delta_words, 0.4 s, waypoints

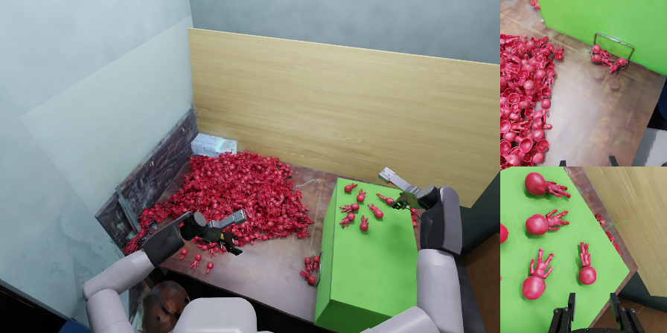R 585 811 620, 15 79 60, 73 -50 47, 43. L -54 1000 524, 56 82 14, 25 0 -97, 56. Camera 1235, 0 71 70, 100 0 0

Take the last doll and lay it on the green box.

done
